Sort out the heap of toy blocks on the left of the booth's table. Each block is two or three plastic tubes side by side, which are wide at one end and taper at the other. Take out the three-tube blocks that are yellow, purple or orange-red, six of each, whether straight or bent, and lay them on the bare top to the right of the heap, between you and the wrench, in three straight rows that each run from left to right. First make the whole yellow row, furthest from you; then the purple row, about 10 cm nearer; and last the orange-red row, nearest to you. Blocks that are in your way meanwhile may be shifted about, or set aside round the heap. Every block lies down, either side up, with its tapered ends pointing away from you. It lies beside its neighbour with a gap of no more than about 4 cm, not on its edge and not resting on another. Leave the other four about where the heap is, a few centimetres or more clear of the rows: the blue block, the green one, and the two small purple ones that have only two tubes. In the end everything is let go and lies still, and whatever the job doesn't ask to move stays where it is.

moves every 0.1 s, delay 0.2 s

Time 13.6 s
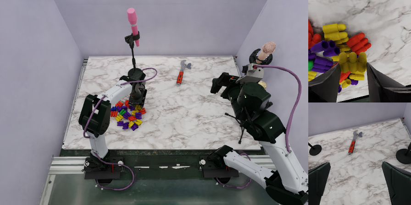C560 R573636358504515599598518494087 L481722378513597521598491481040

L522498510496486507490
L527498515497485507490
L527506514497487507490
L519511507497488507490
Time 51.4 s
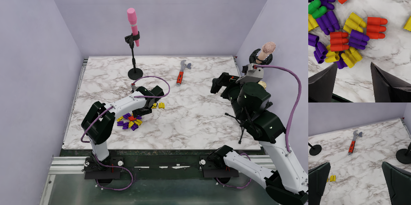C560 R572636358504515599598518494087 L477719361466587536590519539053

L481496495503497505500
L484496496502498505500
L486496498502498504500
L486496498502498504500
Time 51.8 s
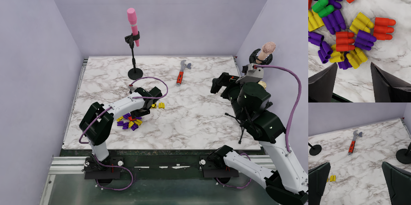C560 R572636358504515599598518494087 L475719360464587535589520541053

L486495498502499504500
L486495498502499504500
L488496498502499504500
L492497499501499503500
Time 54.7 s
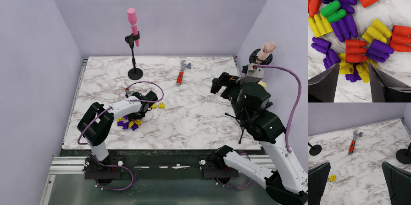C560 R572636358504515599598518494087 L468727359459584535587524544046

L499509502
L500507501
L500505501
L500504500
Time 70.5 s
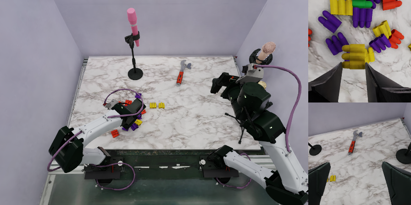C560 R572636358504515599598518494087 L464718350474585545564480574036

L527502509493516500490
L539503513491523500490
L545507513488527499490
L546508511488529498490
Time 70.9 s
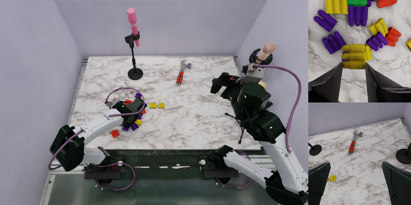C560 R572636358504515599598518494087 L468716352476586545570483569036

L547507511489531497490
L547506511491532496490
L547507511491532495490
L546507510492533495490
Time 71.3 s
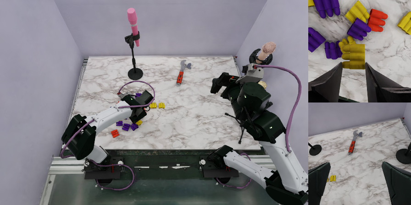C560 R572636358504515599598518494087 L480717356487590541585489552036

L546507511493533495490
L545506511495533494490
L545506511495534493490
L545505511497534493490
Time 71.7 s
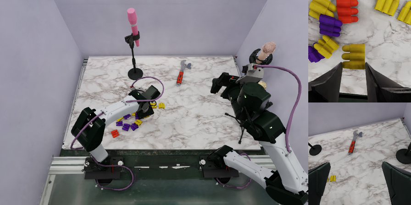C560 R572636358504515599598518494087 L491718360500593536595489528036

L546505511498534493490
L546505511499534492490
L546505511500534492490
L546505511501534491490
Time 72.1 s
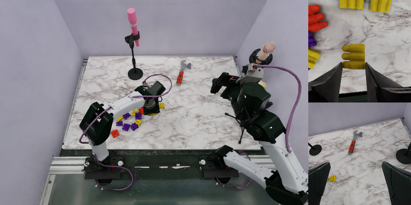C560 R572636358504515599598518494087 L501718363513594532599486501036

L546505511502534491490
L546504511503534490490
L546504511504533489490
L546504512505533489490
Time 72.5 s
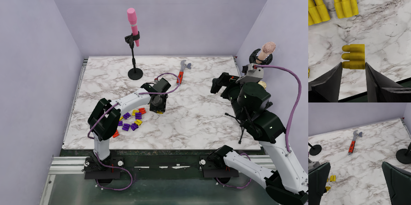C560 R572636358504515599598518494087 L511719367525593528595482474036

L547503512506533488490
L548503512507533488490
L548503512508533487490
L548502512509533487490
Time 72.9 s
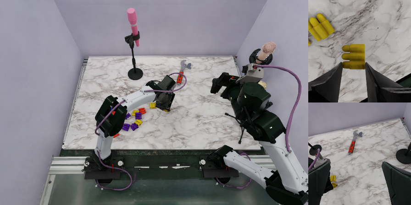C560 R572636358504515599598518494087 L521719370537590523584478450036

L549502512510532486490
L550502512511532485490
L550501512512532485490
L551501512513531484490
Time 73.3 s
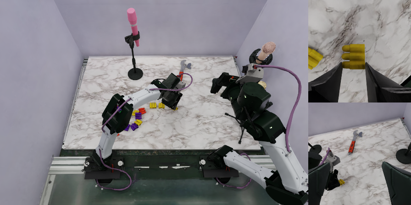C560 R572636358504515599598518494087 L533720375551584519564477427036

L552500512514531484490
L552500512515530483490
L553499512516530483490
L553499512516530483490
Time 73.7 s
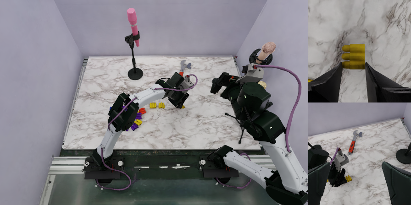C560 R572636358504515599598518494087 L543721378560578515546481414036

L554499513517529482490
L552500512517527483490
L548502509516525483490
L543504507514522485490
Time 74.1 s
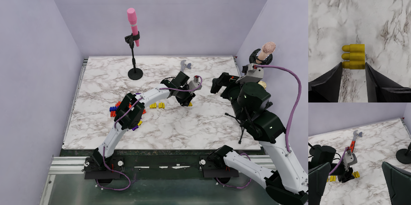C560 R572636358504515599598518494087 L555721383571570511525490404036

L539506505512519486490
L530509503509515489490
L522511501506511490490
L516509499504509492490
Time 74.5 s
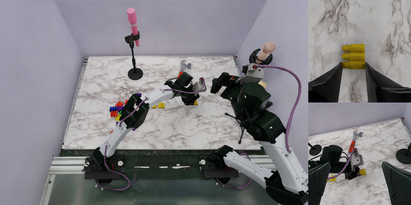C560 R572636358504515599598518494087 L563724385577563508512499401036

L515508498503508492490
L512512497502508493490
L511515495501508494490
L509519494500507495490
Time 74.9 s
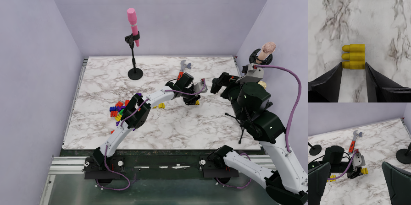C560 R572636358504515599598518494087 L565724387579561509510502401036

L508522493499507496490
L507522493499507496490
L508521493499507496490
L507518493499507496490
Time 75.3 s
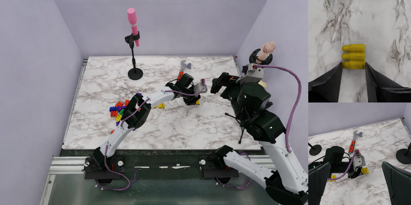C560 R572636358504515599598518494087 L565726387579560509510502401036

L508516493499507496490
L507514493499507496490
L508513493499507496490
L508512493500507495490
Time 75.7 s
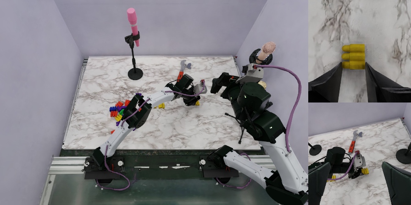C560 R572636358504515599598518494087 L565728387579561509510502401036

L507512493500507495490
L506511494500506496490
L505507495500505497490
L504501498500503498490
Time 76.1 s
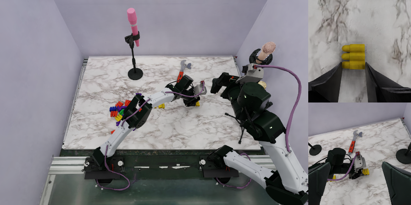C560 R572636358504515599598518494087 L566730386580559506507501400036

L503497499
L501497500
L501498501
L500498501
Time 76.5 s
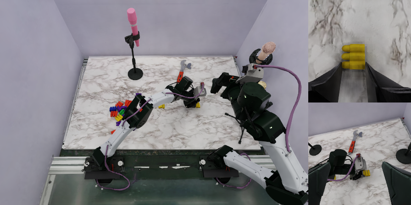C560 R572636358504515599598518494087 L567731385582558503503501400036

L500498501
L500497501
L500498501
L500498501
L500498501
L500498501
L500498501
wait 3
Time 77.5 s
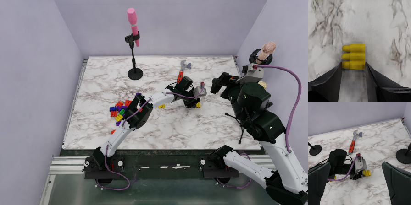C560 R572636358504515599598518494087 L567731385582557503503501400036

hold
L499500500500499500517
L500500500500499500517
L500500500500499500515
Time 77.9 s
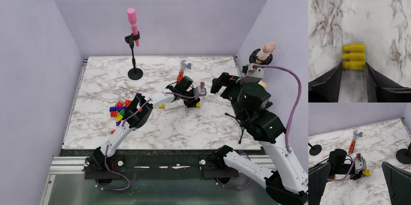C560 R572636358504515599598518494087 L567731385582557503503501400037

hold
L499492502
L498485503
L491474502
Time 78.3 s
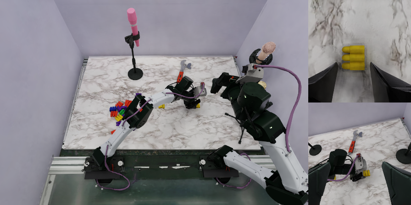C560 R572636358504515599598518494087 L567731385582558504504501400051

L486463502
L471463499501501501514
L460460496502502501514
L450460496503502502510
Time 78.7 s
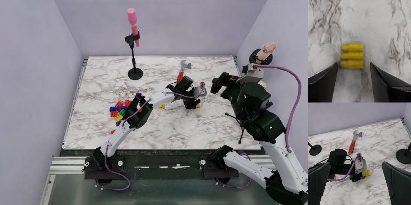C560 R572636358504515599598518494087 L564729383579561502504499400060

L461466500503502500500
L461474499503503501500
L459483494502505502500
L453490489500506504500
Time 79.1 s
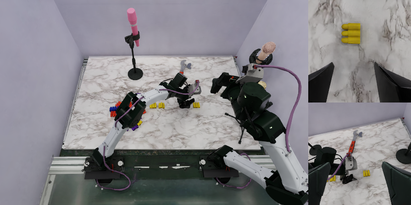C560 R572636358504515599598518494087 L554722384578562505505502400065

L449486491501506504500
L448481493502506504500
L449481492502506503500
L449483489502506504500
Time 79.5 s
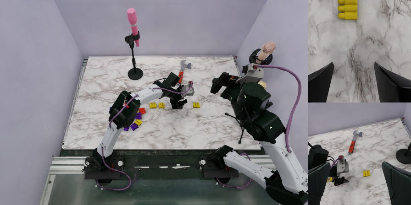C560 R572636358504515599598518494087 L540724382573568502502501400065

L449486488501507504500
L449489486500507505500
L449490486500507505500
L447491485499507505500
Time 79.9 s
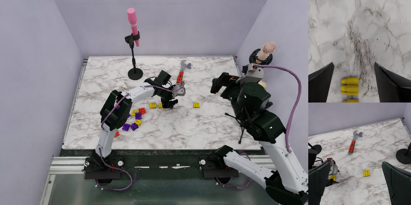C560 R572636358504515599598518494087 L526722381569572502499504400065

L448491484499507505500
L448491484499507505500
L448491483499507505500
L449492482498507505500
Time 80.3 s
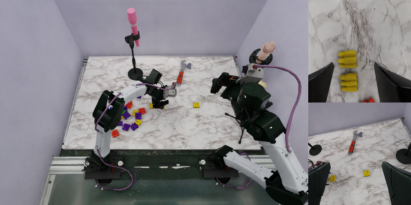C560 R572636358504515599598518494087 L512721380564577500495504400065

L448493482498507505500
L447494481498506506500
L447495480498506506500
L446495480498506506500
